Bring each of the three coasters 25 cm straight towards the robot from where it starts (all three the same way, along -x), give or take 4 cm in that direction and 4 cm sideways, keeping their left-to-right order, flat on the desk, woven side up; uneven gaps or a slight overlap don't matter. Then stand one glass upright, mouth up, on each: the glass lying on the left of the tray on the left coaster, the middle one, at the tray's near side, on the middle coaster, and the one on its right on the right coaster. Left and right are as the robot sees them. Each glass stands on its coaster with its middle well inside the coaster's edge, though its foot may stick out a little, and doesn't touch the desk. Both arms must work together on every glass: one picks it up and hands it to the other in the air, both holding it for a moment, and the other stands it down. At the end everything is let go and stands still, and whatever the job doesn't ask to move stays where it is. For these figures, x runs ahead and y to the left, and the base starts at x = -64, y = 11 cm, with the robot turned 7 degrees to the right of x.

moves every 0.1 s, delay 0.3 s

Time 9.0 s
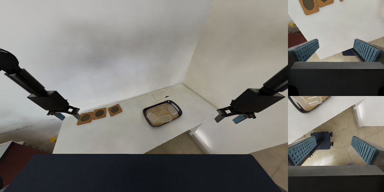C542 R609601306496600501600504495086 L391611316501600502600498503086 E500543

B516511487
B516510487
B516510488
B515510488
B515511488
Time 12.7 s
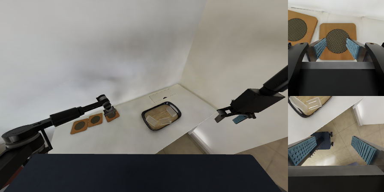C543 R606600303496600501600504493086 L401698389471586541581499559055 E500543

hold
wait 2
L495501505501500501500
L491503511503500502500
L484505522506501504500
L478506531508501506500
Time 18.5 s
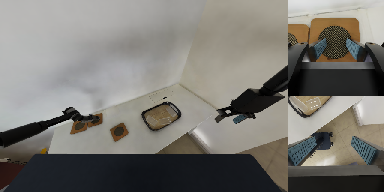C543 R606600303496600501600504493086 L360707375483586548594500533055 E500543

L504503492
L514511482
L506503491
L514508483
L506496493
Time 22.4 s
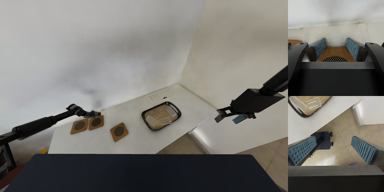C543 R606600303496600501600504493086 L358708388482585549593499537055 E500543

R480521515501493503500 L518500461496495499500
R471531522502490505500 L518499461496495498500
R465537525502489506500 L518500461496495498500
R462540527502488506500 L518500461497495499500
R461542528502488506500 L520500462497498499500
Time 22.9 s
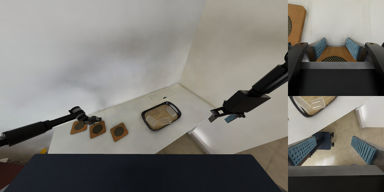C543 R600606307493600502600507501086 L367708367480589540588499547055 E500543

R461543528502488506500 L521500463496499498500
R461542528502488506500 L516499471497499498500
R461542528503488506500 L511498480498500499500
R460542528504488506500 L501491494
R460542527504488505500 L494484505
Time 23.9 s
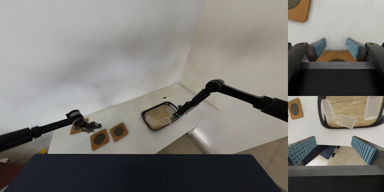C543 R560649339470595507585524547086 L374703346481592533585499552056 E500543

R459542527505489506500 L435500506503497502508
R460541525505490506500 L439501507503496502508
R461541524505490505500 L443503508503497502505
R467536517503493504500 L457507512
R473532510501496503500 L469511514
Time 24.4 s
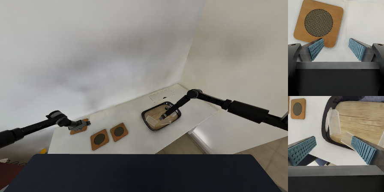C543 R540671356459591508570526567086 L342701352476590537583499555067 E500543

R483523505 L485510513
R489514501 L494508509
R496506500 L498504504
hold
hold
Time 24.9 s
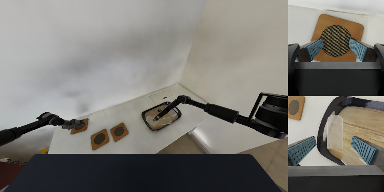C543 R527687363453588508562526575086 L324705358474589538582499557069 E500543

hold
L500502500
L500505500
L500506500
L500507500
L503505497
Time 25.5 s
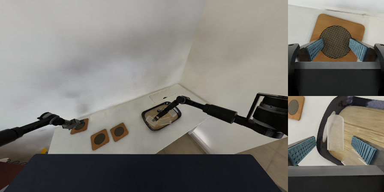C543 R526688363453588508561526575086 L324707358474589538582499557069 E500543

L505503493
L508510486
L507505489
L513511481
L508504487
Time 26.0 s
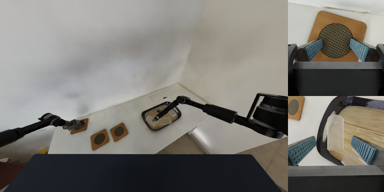C543 R526687363453588508561526575086 L323707358474588539582499557072 E500543

L514511482
L507504490
L512509485
L505503492
L514507485
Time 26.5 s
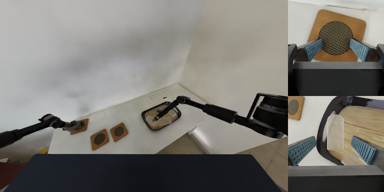C543 R526688363453588508561526575086 L325708354473588539582500557072 E500543

L505495496
L511498489
L503493497
L498490502
L498490502
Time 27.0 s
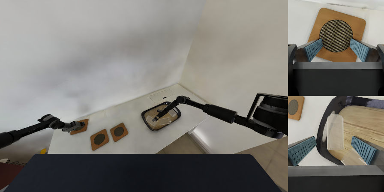C543 R526688363453588508561526575086 L327707352474588539582499557073 E500543

L499494501
L500499501
L500502500
hold
hold
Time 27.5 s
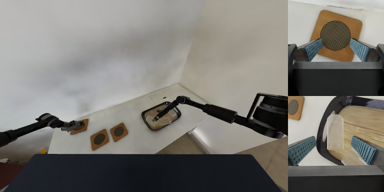C543 R526688363453588508561526575086 L327703352474589538582499557073 E500543

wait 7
R496503502 L495500505
R493507503 L489501509501500501500
R487515505 L481502518502501501500
R484522507 L473502526503501502500
R482525505 L469502530503500502500
R483525503 L468503531503501502500
R486521501 L472504529503501501500
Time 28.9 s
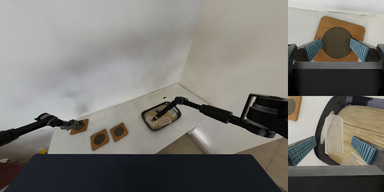C543 R522694366453588508562525575086 L319705359472587541582500557072 E500543

R489517500 L475505525503501501500
R492511500500500500495 L484508517
R494506499500500500495 L493512509
R498503500500500500495 L500510503
R499501500500500500491 L504507499
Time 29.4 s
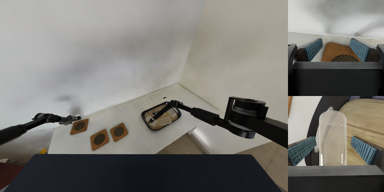C543 R516704367453588508561526575085 L304707373471584545584500555072 E500543

R500500500500500500491 L510503491
R500500500500500500491 L514500484499500500500
R500500500500500500491 L519500474498500499500
R500500500500500500491 L522500468497500498500
R500500500500500500495 L522500464496501498500
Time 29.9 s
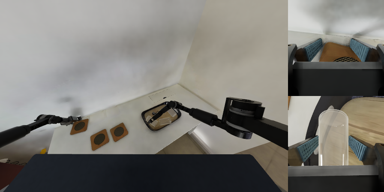C543 R516704367453588508561525575069 L307709371471584545583499555072 E500543

R500500500500500500491 L523500462496500498500
R500499500500500500495 L522499462497500498500
R500499500500500500495 L522499462497500498500
R500500500500500500495 L523500462496500498500
R500500500500500500506 L523500461496500498500
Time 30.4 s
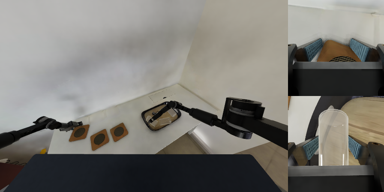C543 R516704367453588508561525575064 L319710354474587541584499555072 E500543

L523500462497500498500
L523500462497500498500
L522500463496500498500
L521500466497500498500
L516500475
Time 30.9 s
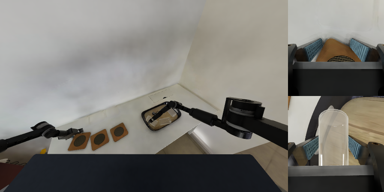C543 R516704367453588508561525575064 L331710335478591536584499555072 E500543

L510500483498500499500
L505500492
L501500497
hold
hold
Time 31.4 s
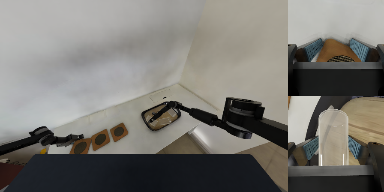C543 R516704367453588508561525575064 L340710321480593531584499555072 E500543

hold
R500497500 L499495503
R501495500 L497490506
R503488500 L502481510500498498500
R504482500 L509474512499497497500
R505473501 L527471510497493493500
R505467501 L544470507495490490500
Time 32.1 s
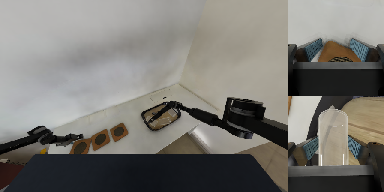C543 R516703366453588508562526574064 L339707322481593531583499555072 E500543

R504466500499502500500 L554470506495490489500
R502467498497505500500 L558470505495489488500
R498475494493513500500 L558470505494489488504
R495482490489519500500 L558470505494490488500
R493487487487522501500 L559470505495490488505
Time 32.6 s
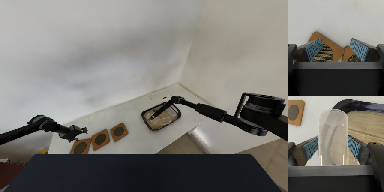C543 R517688366453588507564528572064 L358692325491597521573492568072 E500543

R492489486486524501500 L559470505495489488505
R492491485486525501500 L559470505494489488505
R491491486486525501500 L559470505494490488500
R492491486486524500500 L558470505495490488500
R491490486486524500500 L558470505495490488500
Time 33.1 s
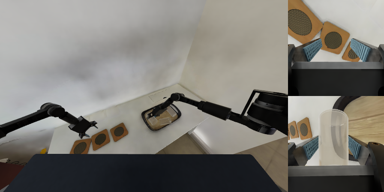C543 R513680358454589505586543526064 L394675327513599509552485584075 E500543

R491490486487525500500 L559471505494490488505
R492490485487525500500 L559470505494489488505
R492490485486524500500 L559470504495489488506
R491491486486525500500 L559470504495490488500
R491491486486525500500 L558470505494490488505
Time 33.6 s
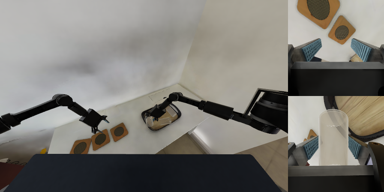C543 R508675351455589503585544471064 L425660329533594503529487595078 E500543

R491490485486524500500 L558470505494490488500
R491490486486525499500 L559470504495490488500
R491490486487525499500 L559470504495489488500
R491490486487525499500 L555476504495490489500
R491490485486525499500 L552481504496492490500
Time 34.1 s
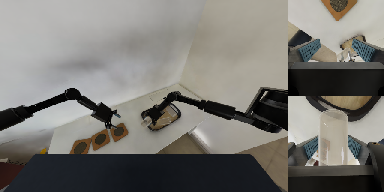C543 R504670344455589500561531427064 L452645330551586502509493599081 E500543

R492491486487523499500 L541496503498495493500
R491491486488522499500 L532509501499498496500
R494494491492516499500 L520512500
R496496494495510499500 L512511500
R498498497497505500500 L505506500
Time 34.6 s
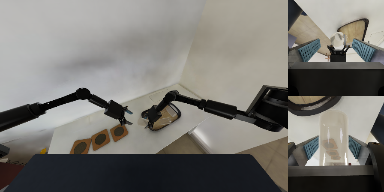C543 R499665336456590498519507402064 L478637332564576505493500600081 E500543

L502501500
hold
hold
hold
hold
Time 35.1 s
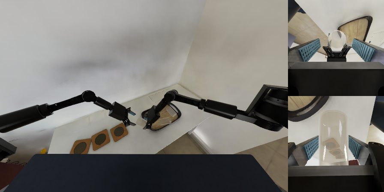C543 R497664334457590497506500400064 L483641332565576504493500600081 E500543

L503503501
L506506501
L512512502
L517517503
L519520502
L519521501
L516517501500500501495
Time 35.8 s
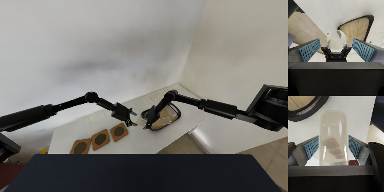C543 R497664334457590497506500400064 L486644333565576505493500600081 E500543

L513513500500500500495
L507508500500501500495
L503504500500501500491
L501501500500500500491
L500500500500500500491
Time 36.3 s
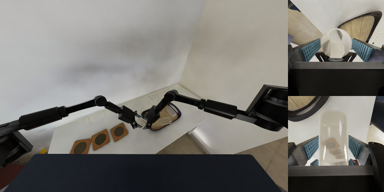C543 R497664334457590497506500400064 L494653334565576504493500600076 E500543

L500500500500500500491
L500500500500500500491
L500500500500500500495
L500500500500500500495
R500499500500500500520 L500500500500500500495
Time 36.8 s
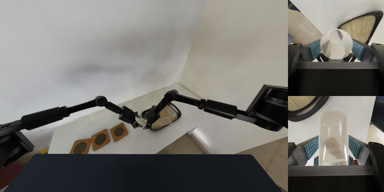C543 R497664334457590497506500400064 L494654334565576504493501600065 E500543

R500499500500500500520 L500499500500500500506
R500499500500500500517
R500498500500500500507 L500498500
R503492500 L497497500
R506487501 L494497500
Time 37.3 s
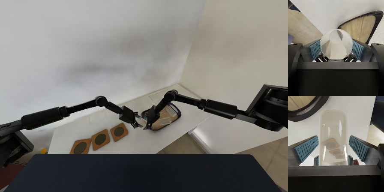C543 R497664334457590497506500400079 L495654334565576504493500600064 E500543

R513482504500500499500 L482498498
R520478505500499498500 L472499496500500501500
R530488513501498495500 L458502494500499504500
R537500519501498493500 L448505491499499506500
R543514525500497491500 L441508489499500508500
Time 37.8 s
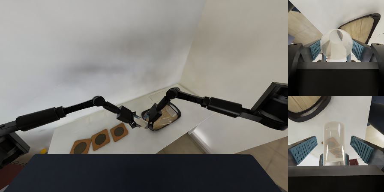C543 R501658335457590497507500400082 L489653333564576504493500600064 E500543

R547524528500496488500 L439510488499500509500
R548528529501497487500 L438511487500499509500
R548529528500496488500 L438511487500499509500
R549529528500496488500 L438511487499500510500
R548529528500496488500 L438511487499499510500
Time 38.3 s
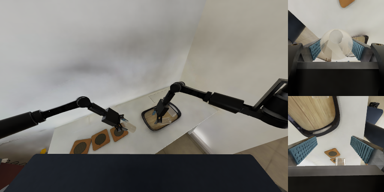C543 R523662346473596496513499401082 L461657328554584503493500600064 E500543

R545529527499496488500 L438510487499499509500
R542529525499497489500 L438510486499500509500
R531529517500498492500 L438511486499499509500
R521528510500498494500 L438511486499499509500
R510522504499499497500 L438511486499499510500
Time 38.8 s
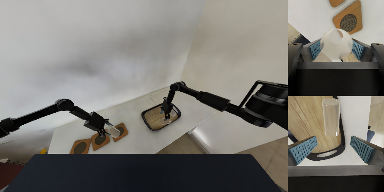C543 R548678361494600494520495402082 L428662321538592503493500600065 E500543

R502516500 L439511486499499510500
R500508499 L439511485499500509500
R500502499 L438510485499499509500
L438510485499499509500
L438511486499499509500
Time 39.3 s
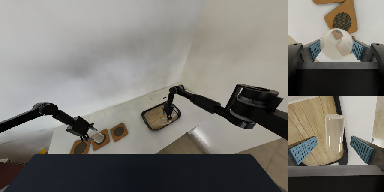C543 R556689364502600493522492403082 L396668314522598502493500600065 E500543

L442512487499499509500
L447512487500500509500
L462513490500500506500
L474514494499499504500
L488511497
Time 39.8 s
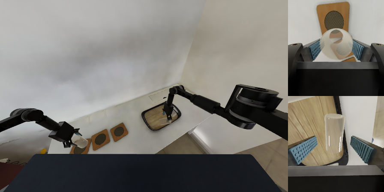C543 R556689364502600493522492403082 L365674307505600500493500600065 E500543

L497508499
L500504500
hold
hold
hold
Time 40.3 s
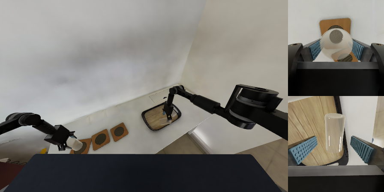C543 R556689364502600493522492403082 L355680305500600500493500600065 E500543

R503504500 L500503500
R506509500500502500500 L500507499
R508518500500504500500 L499512498
R508525499500504500500 L499515498
R504526497 L499512499
R501525497 L500509499
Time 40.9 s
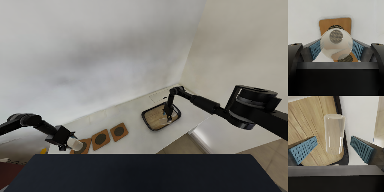C543 R559693365502600493519493402082 L355683305500600500492500600065 E500543

R499518498500500500495 L500505500500500500521
R498512498500500500495 L500503500500500500521
R499506499500500500495 L500501500500500500518
R499503499500500500491 L500500500500500500507
R499501500500500500491
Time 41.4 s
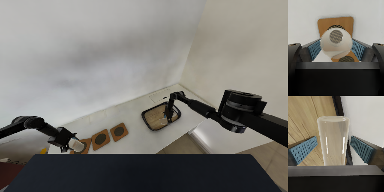C543 R560703364502600493517493402081 L355687304500600500493500600072 E500543

R499500500500500501491
R499500500500500501491
R500500500500500500491
R499500499500500500495
R500500499500500500491
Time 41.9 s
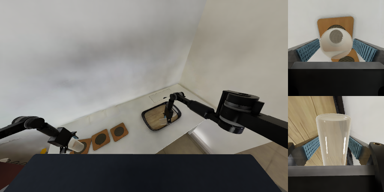C543 R560704364502600493518493402066 L355687304500600500493500600083 E500543

R501500500500500500495
R500500500500500500495
R500500500500500500495
R500500500500500500506
hold
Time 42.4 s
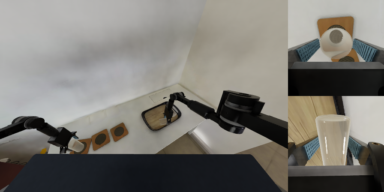C543 R560704364502600493517493402064 L355687304500600500493500600083 E500543

R500497500 L500493500
R500495500 L500486500
R500491501 L502474500
R500488501 L504465501501500499500
R501482501 L518466505501500496500
R501477501 L531470508501500495500
R502472502 L547475512501500493500
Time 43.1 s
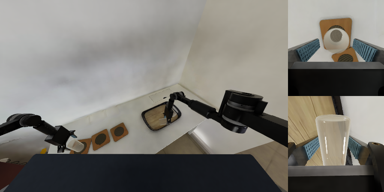C543 R559702363501600493517493402064 L355679304500600500492500600083 E500543

R502469502 L556480515501500491500
R497471500500500502500 L560481516501501490500
R492473498500501503500 L560481515501501490500
R482479492500502507500 L561481515501501490500
R473483487500501511500 L561482514501501490500
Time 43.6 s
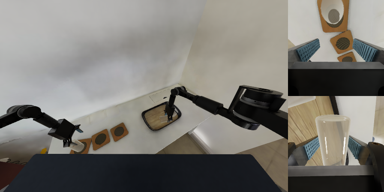C543 R559688363500600493518493402064 L380665310515599502492500600083 E500543

R469486485500502513500 L560482514501500491500
R467488484500503514500 L560481515501500491500
R467489483500502514500 L561481515501501490500
R467488483499502514500 L561481515501501490500
R466488483499502514500 L560482514501501490500
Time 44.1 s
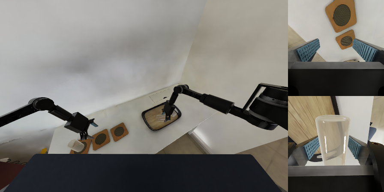C543 R546679357484598493516496401064 L409656317530595503491500600083 E500543

R465489483499502514500 L561482514501501490500
R466489483499503514500 L561481514501501491500
R466489483499503514500 L561481514501501491500
R466489483499502514500 L560481514501500490500
R466488482499502514500 L560481514501500490500
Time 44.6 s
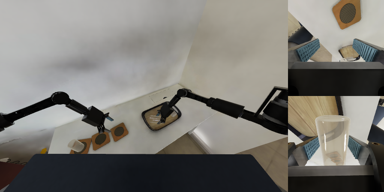C543 R528673349459591494513499401064 L441646324547588504492500600083 E500543

R466488482499502514500 L557486513501501491500
R466489482498502514500 L554491511501501492500
R467489483498502513500 L542503507500500495500
R468489484498502513500 L532513504
R477492489499501510500 L520514502
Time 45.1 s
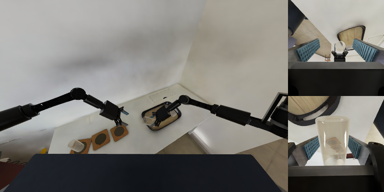C543 R507666339434575495509501400064 L474637332563578505492499600083 E500543

R485496493499501506500 L512511500
R493498497 L505505500
R498499499 L502501500
hold
hold
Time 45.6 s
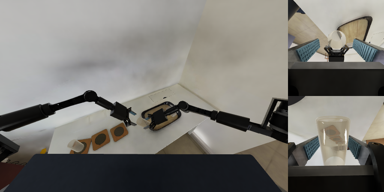C543 R497663335424565495507501400064 L484642333564577505492500600083 E500543

hold
L503503500
L506506500
L511512501
L515516502
L517518501
L518520500
